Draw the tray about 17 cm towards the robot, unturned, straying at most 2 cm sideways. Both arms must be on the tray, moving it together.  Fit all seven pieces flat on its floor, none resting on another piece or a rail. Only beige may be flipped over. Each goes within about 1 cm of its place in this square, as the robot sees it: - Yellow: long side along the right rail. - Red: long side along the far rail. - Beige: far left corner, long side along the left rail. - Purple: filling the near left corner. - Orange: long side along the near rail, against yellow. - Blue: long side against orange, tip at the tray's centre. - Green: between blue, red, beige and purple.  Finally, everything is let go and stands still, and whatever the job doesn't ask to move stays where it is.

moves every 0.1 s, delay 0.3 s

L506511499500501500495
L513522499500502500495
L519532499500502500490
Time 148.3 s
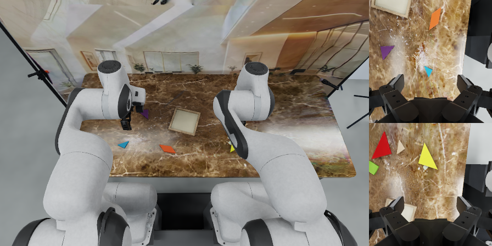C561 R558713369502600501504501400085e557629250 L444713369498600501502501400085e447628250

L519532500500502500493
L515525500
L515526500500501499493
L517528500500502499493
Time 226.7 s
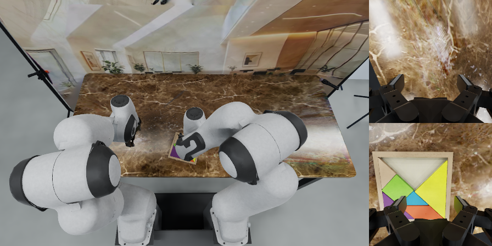C561 R512775365501600500597499474077e547623303 L441760370500600500526500597085e439621282

R511498508500495501500
R521496515500489501500
R529494522500487500500
R528494521500487499500
R523495519500488500500
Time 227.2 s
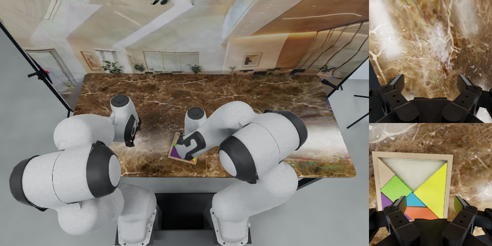C561 R515774366500600500598500480077e548623304 L441760370500600500526500597085e439621282

R525496519499488500500
R526496520499487500500
R524497519499489500500
R524498519500489500500
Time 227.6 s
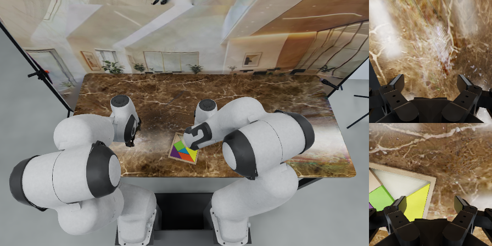C561 R526772375500600501600500499077e551623305 L441760370500600500526500597085e439621282

R525499519500487500500
R524499520500488500500
R526500520499488500500
R525500520499487500500
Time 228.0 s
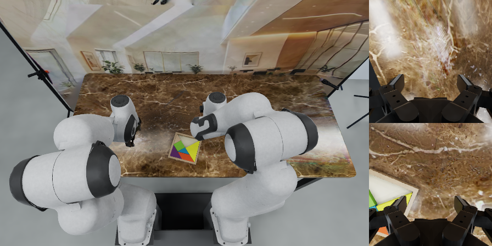C561 R536771383500600500598500517077e553623307 L441760370500600500526500597085e439621282

R524500519499489500500
R525502519500489500500
R524503520500487500500
R524503519500488500500
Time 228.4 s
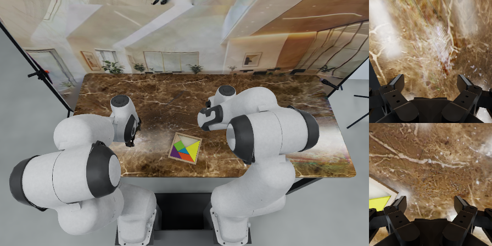C561 R547770392500600500594500535077e555625312 L441760370500600500526500597085e439621282

R525503520499489500500
R524503520499487500500
R524504520499488501500
R525505520500489501500
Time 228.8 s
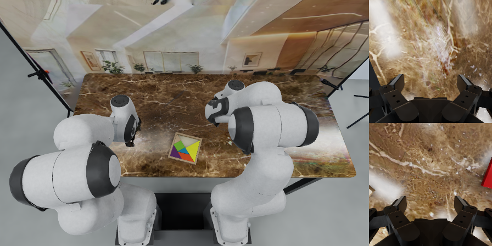C561 R558771400500600500586500552077e557627318 L441760370500600500526500597085e439621282

R525506520500487500500
R523506520500488500500
R524507520499489500500
R522506519499489500500
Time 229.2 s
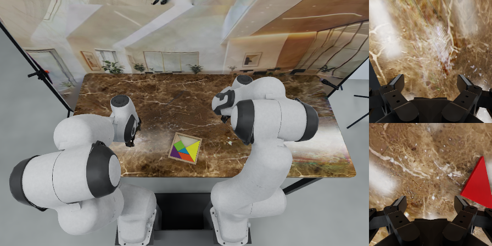C561 R567772407500600500576500565077e560629323 L441760370500600500526500597085e439621282

R521505517500490500500
R514504511500493500500
R510503508500495500500
R508503508499495500500
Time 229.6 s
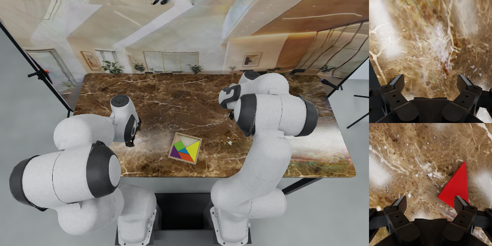C561 R578775416500600500562500578077e564634330 L441760370500600500526500597085e439621282

R509503509499495500500
R509503507500496500500
R506502505500497500500
R505502504500497500500
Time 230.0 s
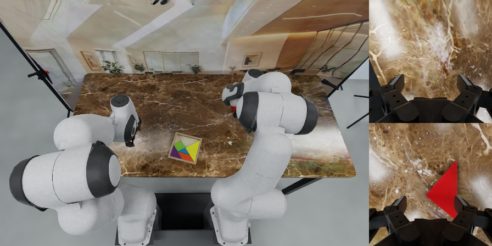C561 R583776419500600500555500583077e566636333 L441760370500600500526500597085e439621282

R505503505
R506503505500498500500
R505502504499497500500
R503501503
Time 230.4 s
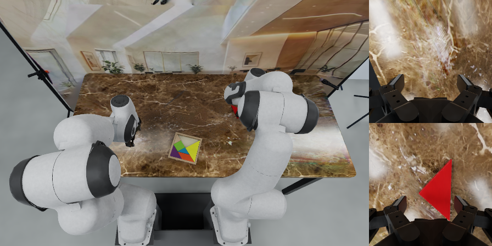C561 R585777422500600500552500586077e568637335 L441760370500600500526500597085e439621282

hold
hold
hold
hold
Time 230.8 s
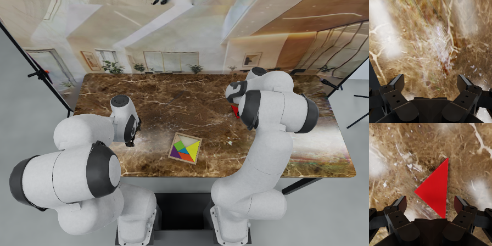C561 R587777423500600500549500587077e569639336 L441760370500600500526500597085e439621282

R499509500
R499517501
R499522502
R500520502
R500512501
R500508501
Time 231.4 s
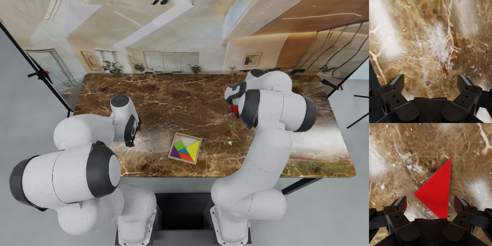C561 R586782423500600499549501587077e569641338 L441760370500600500526500597085e439621282

R501504501
R501503501
hold
hold
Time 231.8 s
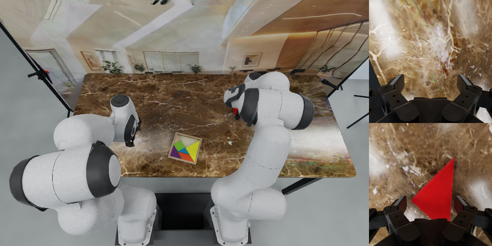C561 R586787423500600499549501587077e570643341 L441760370500600500526500597085e439621282

R500500501501501500460
R500500501501501500460
R499500500500500500460
R499500499500500500460
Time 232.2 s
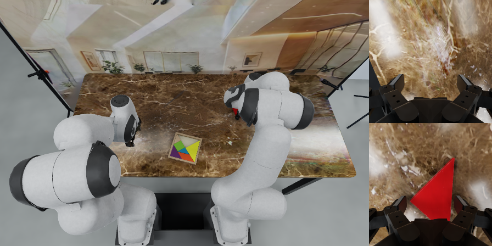C561 R587787423500600499549501587076e570644342 L441760370500600500526500597085e439621282

R499497499500500500460
R500494499500500500460
R500488499500500500460
R500483499
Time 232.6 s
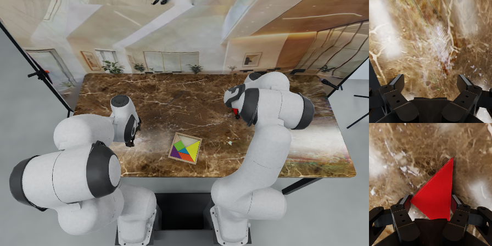C561 R587787423500600500550500587064e570644341 L441760370500600500526500597085e439621282

R500480499
R500479499
R500487499
R500496499
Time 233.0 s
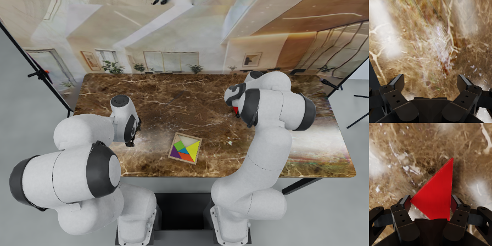C561 R587783423500600500550500587064e570642339 L441760370500600500526500597085e439621282

hold
hold
hold
hold
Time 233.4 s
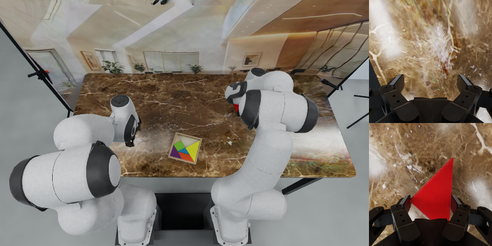C561 R587779423500600500550500587064e569639337 L441760370500600500526500597085e439621282

R489496494500499500490
R478494488500498500490
R469493481500497500490
R469494481
R476496484500498500490
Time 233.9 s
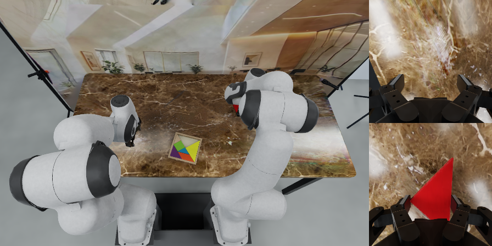C561 R586778423500600500549500587064e569639336 L441760370500600500526500597085e439621282

R475495485
R473495484500498500490
R474495484
R474496484500498500490
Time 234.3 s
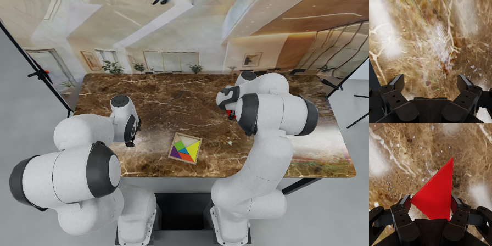C561 R573776415499600500545501589064e565634331 L441760370500600500526500597085e439621282

R474497483500497500490
R474498484
R473498484501498499490
R474498484501498499490
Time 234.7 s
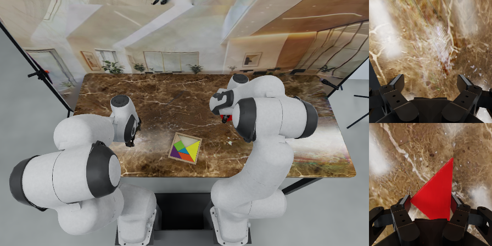C561 R561774408499600499542501591064e561631325 L441760370500600500526500597085e439621282

R475499484500498500490
R474500484500498500490
R473501484500498500490
R473501485
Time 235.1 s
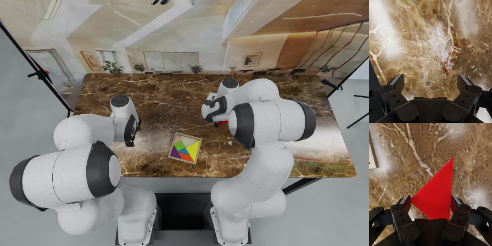C561 R549773401500600500538500592064e557628321 L441760370500600500526500597085e439621282

R474501484500498500490
R475502484500498500490
R475503484501498500490
R473503484501498500490
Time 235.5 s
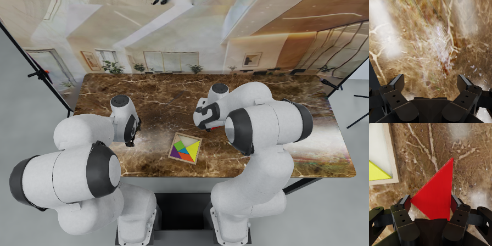C561 R538773395500600499535501594064e554627318 L441760370500600500526500597085e439621282

R474503484500498500490
R475504486
R474504485500498500490
R477505486
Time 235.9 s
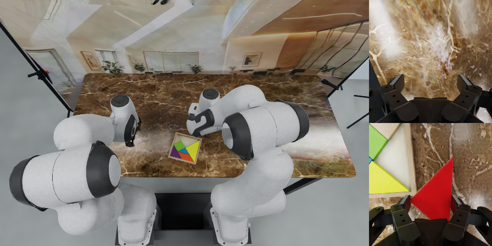C561 R527775388500600500532500595064e551626316 L441760370500600500526500597085e439621282

R478505487501498500490
R484504492
R489504493
R490503494500499500490
